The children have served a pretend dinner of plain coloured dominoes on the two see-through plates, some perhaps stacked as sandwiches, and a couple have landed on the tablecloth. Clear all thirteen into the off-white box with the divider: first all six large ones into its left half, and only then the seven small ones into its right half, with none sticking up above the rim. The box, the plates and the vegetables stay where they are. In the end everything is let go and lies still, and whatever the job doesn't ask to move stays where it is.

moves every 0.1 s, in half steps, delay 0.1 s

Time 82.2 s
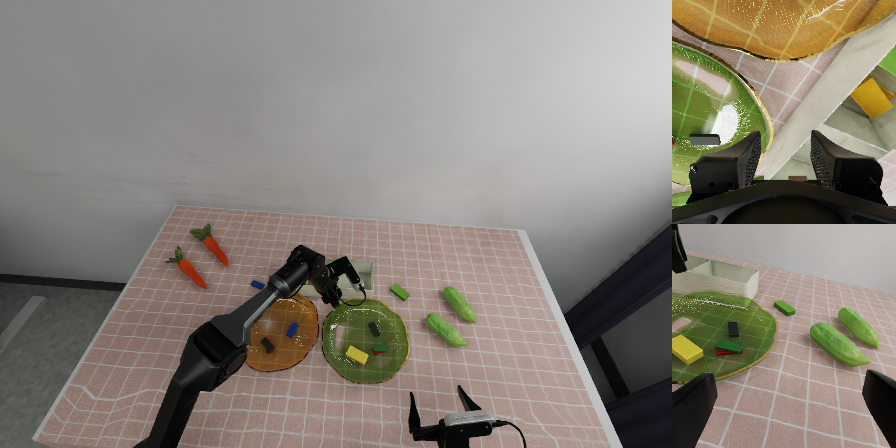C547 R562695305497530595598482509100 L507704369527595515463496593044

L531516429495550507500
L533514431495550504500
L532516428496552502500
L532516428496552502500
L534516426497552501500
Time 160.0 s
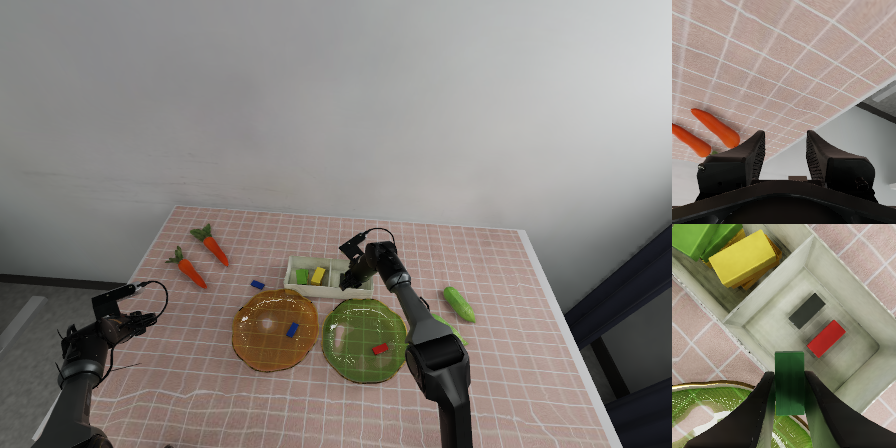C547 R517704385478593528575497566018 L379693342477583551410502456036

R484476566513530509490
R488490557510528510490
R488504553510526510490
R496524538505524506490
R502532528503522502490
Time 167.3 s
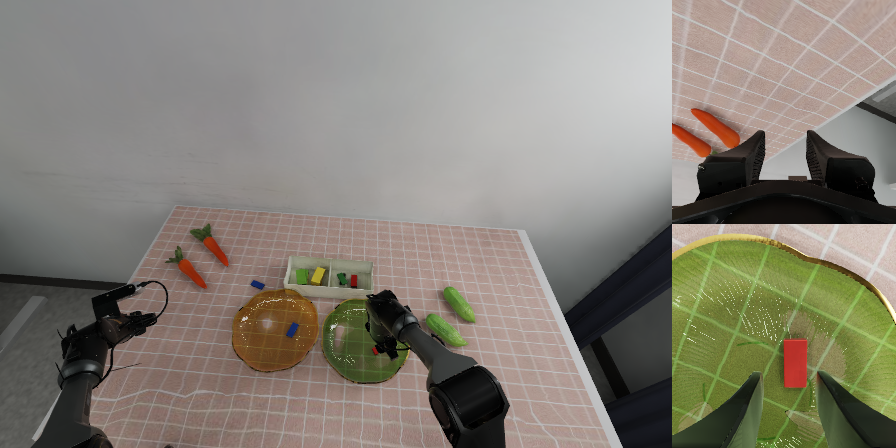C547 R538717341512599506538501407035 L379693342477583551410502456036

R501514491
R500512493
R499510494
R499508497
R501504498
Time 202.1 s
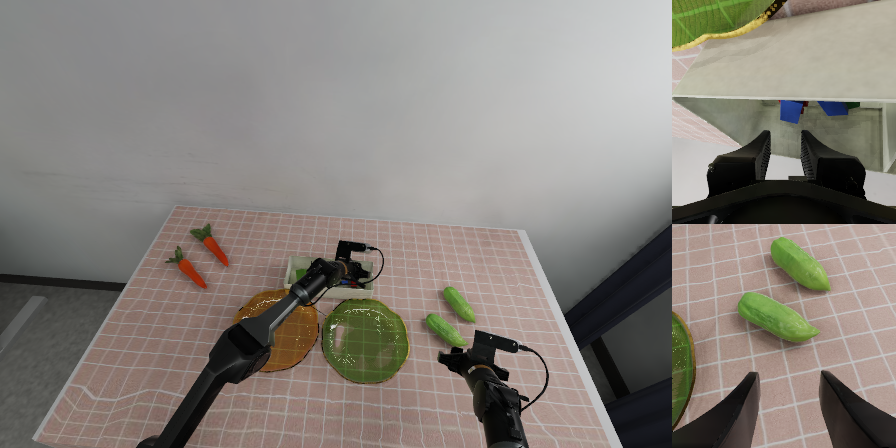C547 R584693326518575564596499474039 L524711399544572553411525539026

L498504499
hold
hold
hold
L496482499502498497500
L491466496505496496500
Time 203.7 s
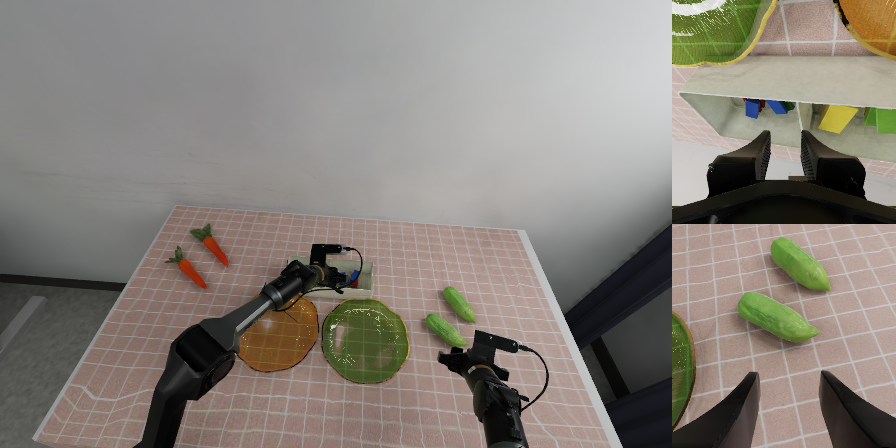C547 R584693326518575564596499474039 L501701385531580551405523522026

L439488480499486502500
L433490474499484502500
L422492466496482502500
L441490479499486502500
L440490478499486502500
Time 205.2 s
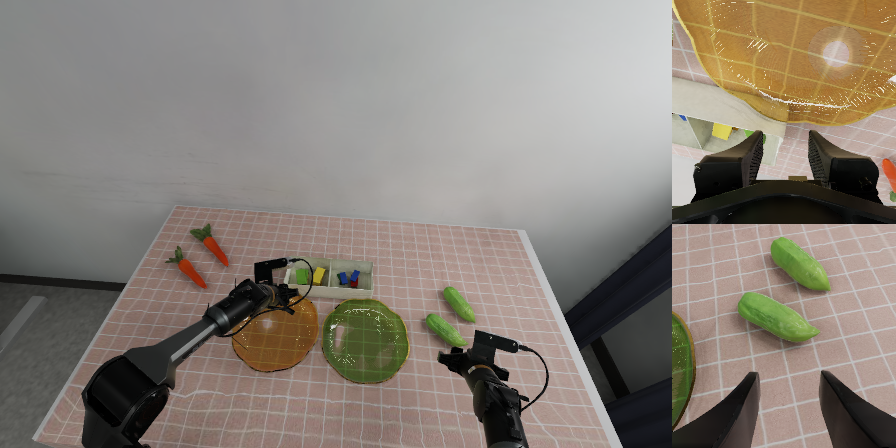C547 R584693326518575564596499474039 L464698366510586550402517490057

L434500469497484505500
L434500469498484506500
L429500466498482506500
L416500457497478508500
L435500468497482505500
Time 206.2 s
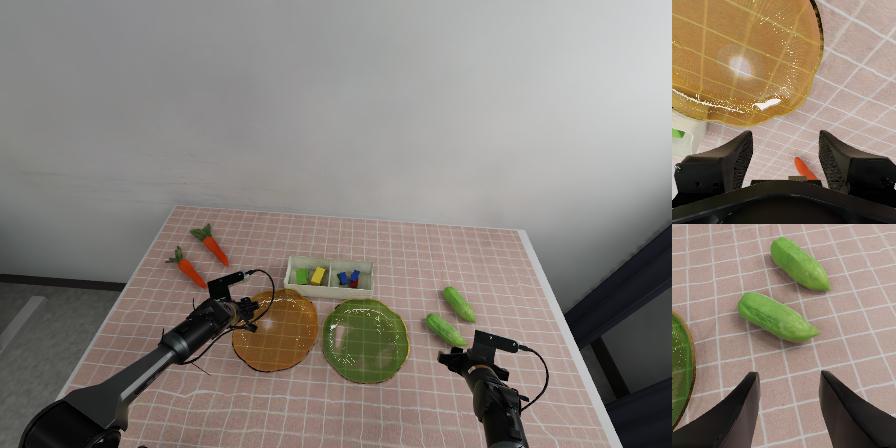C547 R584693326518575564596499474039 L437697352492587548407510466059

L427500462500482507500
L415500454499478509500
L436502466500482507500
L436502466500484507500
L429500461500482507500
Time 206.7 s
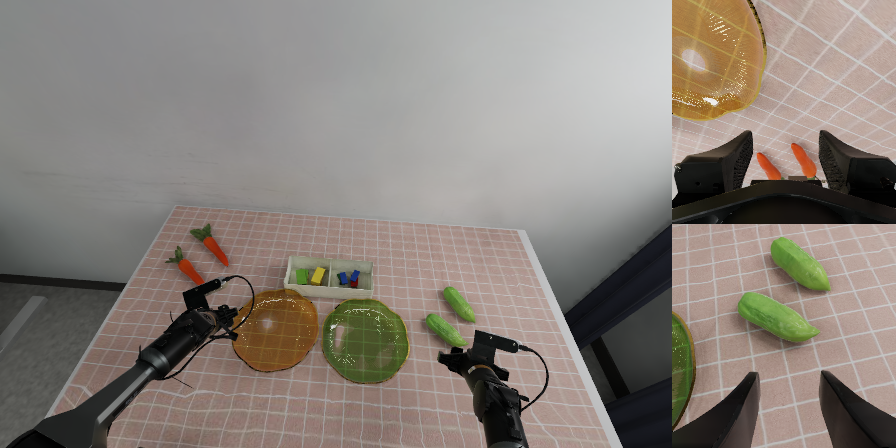C547 R584693326518575564596499474039 L424696345483587547411507455059

L415500454500478507500
L437502464500484507500
L437502464500484507500
L429500461502484508500
L415500454502480508500
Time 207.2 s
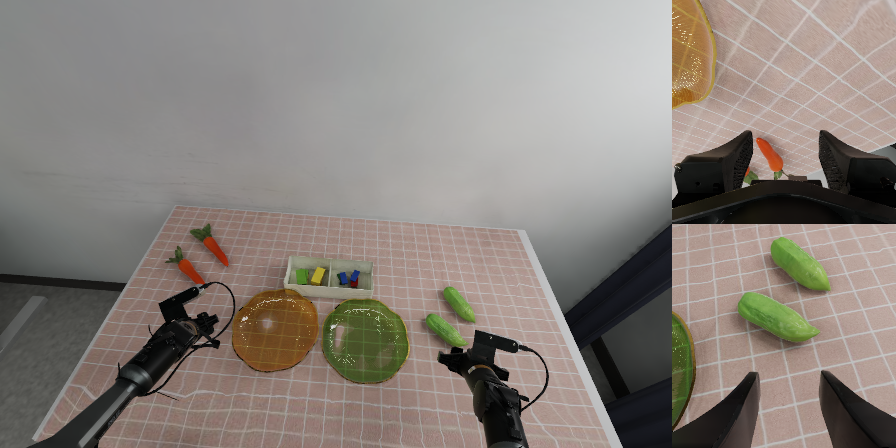C547 R584693326518575564596499474039 L412696339475585546416505445059

L437502464500486507500
L440502464500488507500
L433500459502488508500
L420500455503484509500
L444500469502490508500
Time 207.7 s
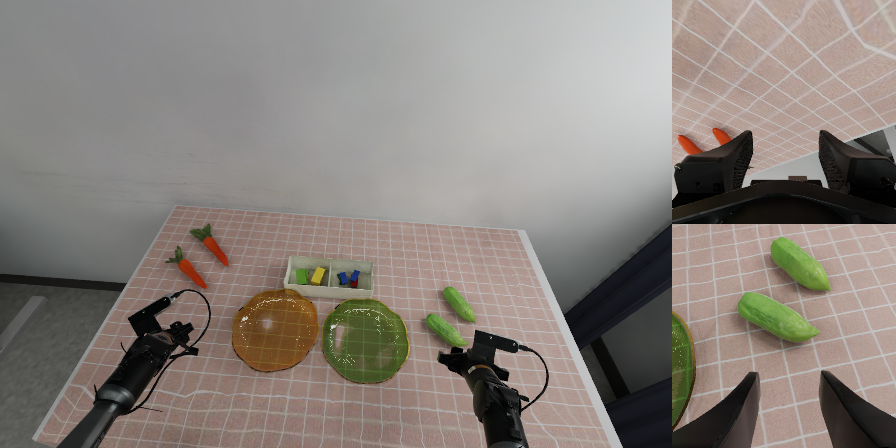C547 R584693326518575564596499474039 L398695331466584543424503435059

L444500469503490507500
L436498466504490508500
L425498458504488508500
L448500469503492507500
L448500469504492505500
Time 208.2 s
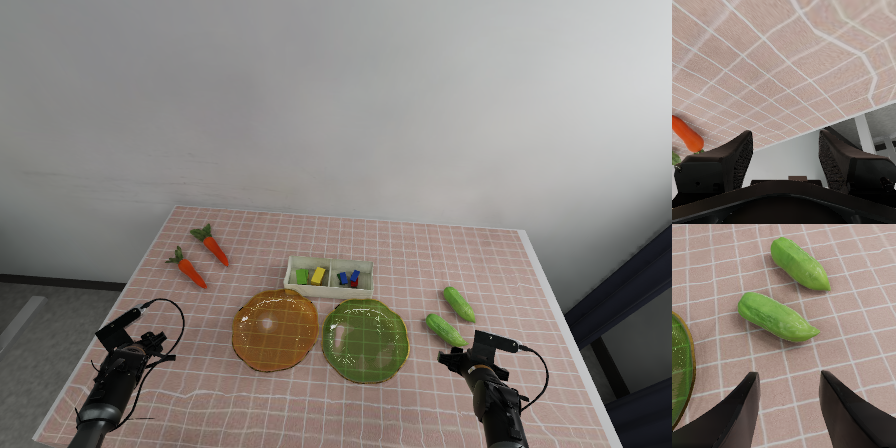C547 R584693326518575564596499474039 L385695324458581541430501428059

L440500467504490505500
L428498460505488506500
L450500471504492505500
L450500471505494506500
L447498471505494506500
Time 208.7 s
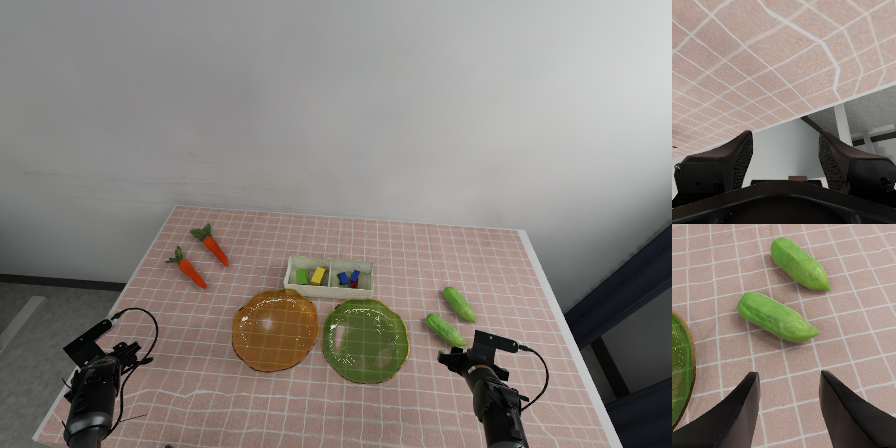C547 R584693326518575564596499474039 L371694316452578539437500422059

L444498469505492506500
L450498473505494503500
L466502482503496502500
L473504486
L475502487503498502500
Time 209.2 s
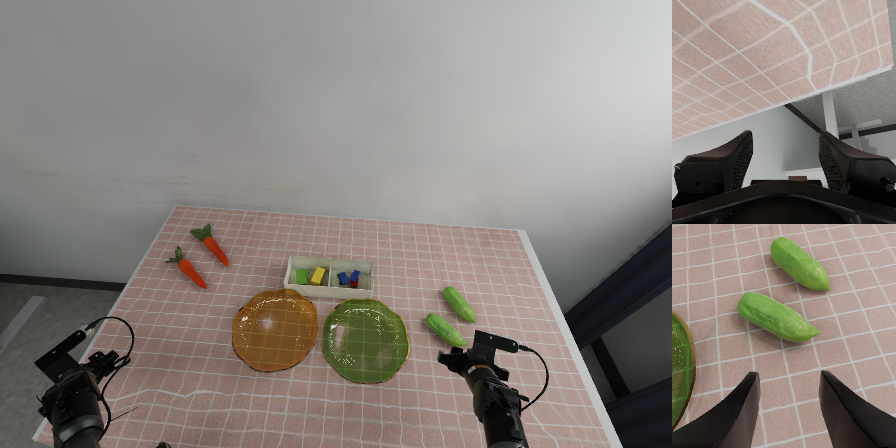C547 R584693326518575564596499474039 L364693312448576540440501420059

L475502487
L477502491502498501500
L480502494501498503500
L480500494
L478498493503496502500
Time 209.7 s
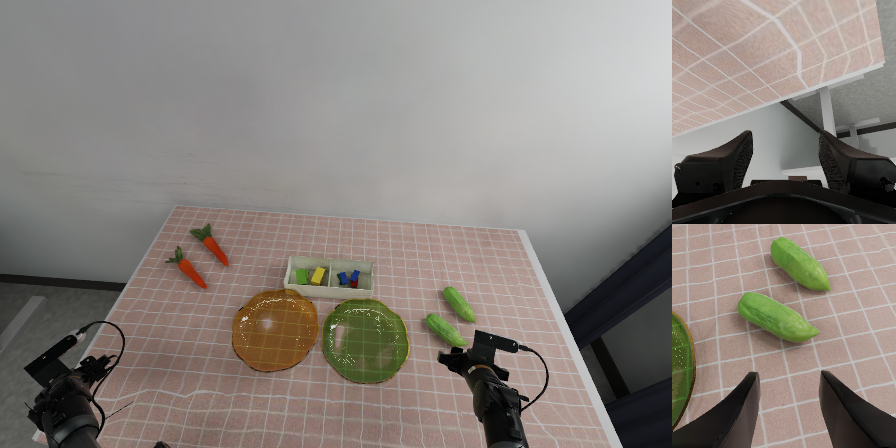C547 R584693326518575564596499474039 L360694309448576539441501420059

L478498493
L483498496
L488498499
L492498502
L492498502
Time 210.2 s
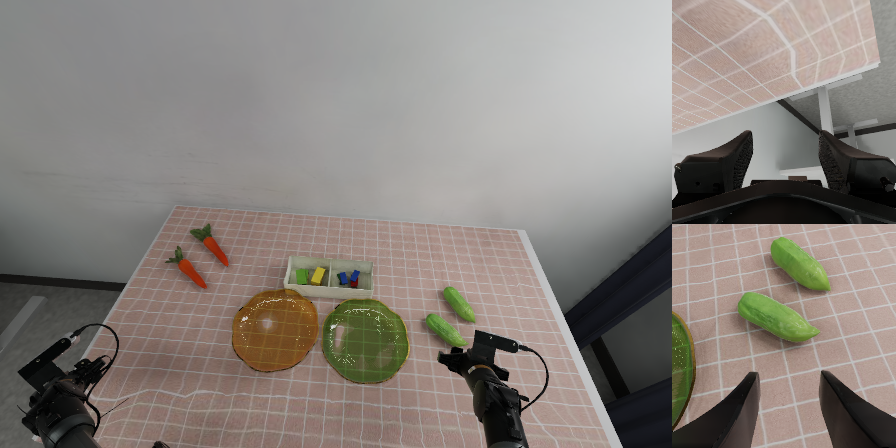C547 R584693326518575564596499474039 L359694308448576540441502419059

L493498500
L493498500
L494498501
L497498501
hold
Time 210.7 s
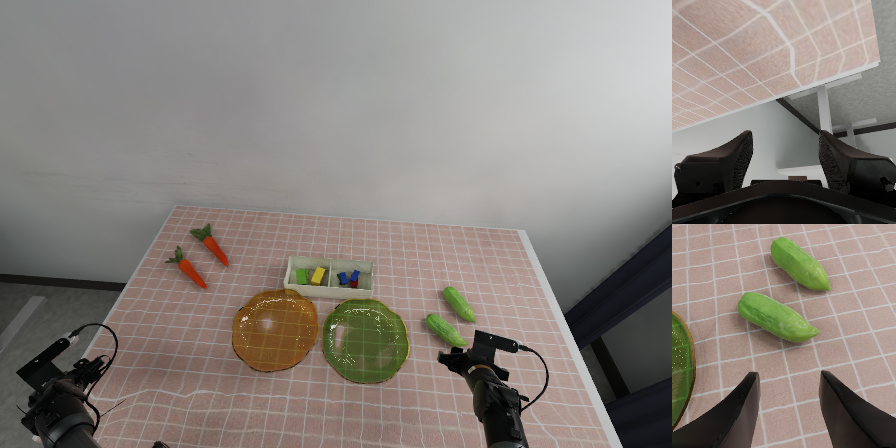C547 R584693326518575564596499474039 L358694308447575540441502419059

hold
hold
hold
hold
hold
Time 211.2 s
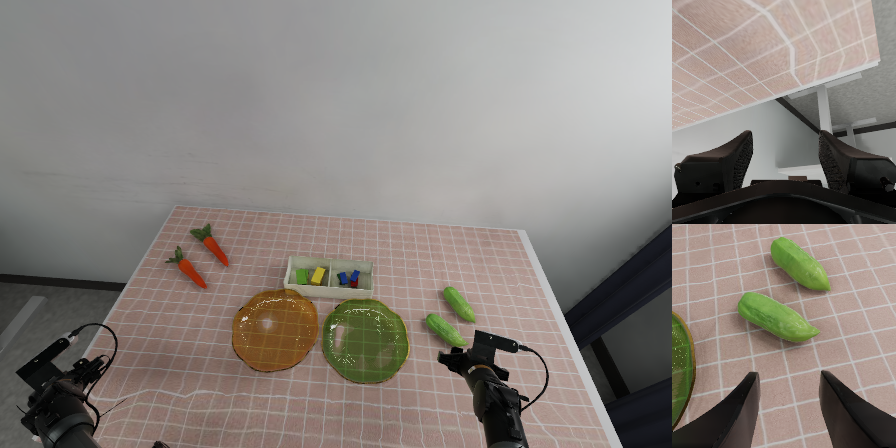C547 R584693326518575564596499474039 L358694308447575540441502419059

hold
hold
hold
hold
hold
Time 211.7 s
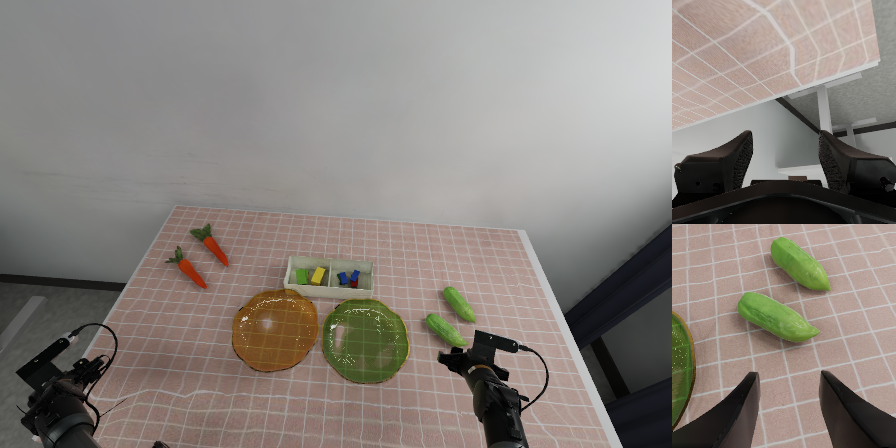C547 R584693326518575564596499474039 L358694308447575540441502419059

hold
hold
hold
hold
hold
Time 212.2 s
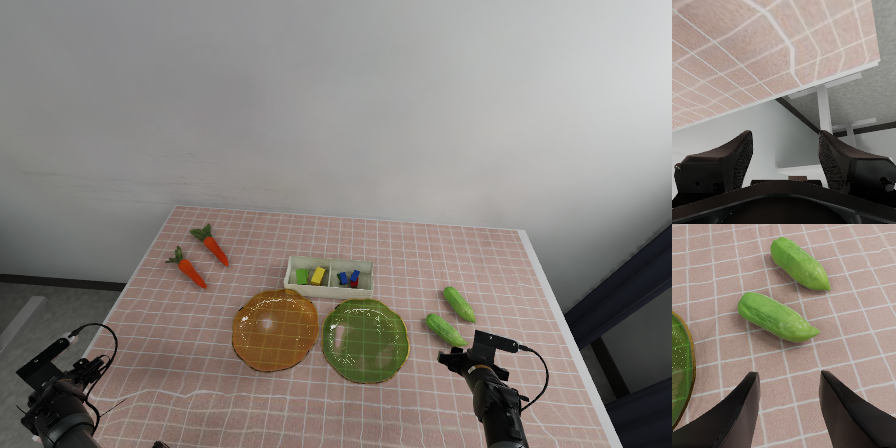C547 R584693326518575564596499474039 L358694308447575540441502419059

done
